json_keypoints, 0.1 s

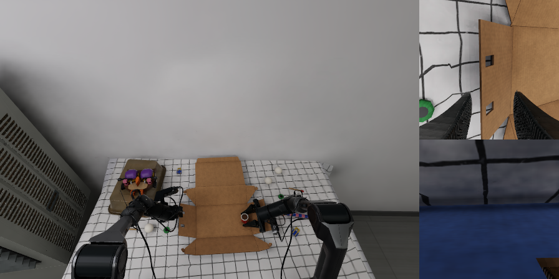R 285 -114 32, -5 78 -63, -100 -6 1, 45. L 276 194 88, 19 -45 -87, 6 -88 47, 37. Camera -67 48 936, 69 1 -73, 1 -100 0
{"right": {"points": [290.7, -207.8, 107.0, 317.0, -112.5, 31.7, 252.2, -116.5, 32.0]}, "left": {"points": [252.5, 248.5, 192.3, 277.5, 169.5, 101.0, 274.2, 219.4, 74.4]}}

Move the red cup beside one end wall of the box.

{"right": {"points": [290.9, -207.8, 107.1, 323.8, -112.0, 31.6, 245.3, -117.0, 32.0]}, "left": {"points": [252.8, 248.6, 192.3, 277.7, 169.9, 100.9, 274.5, 219.2, 74.7]}}
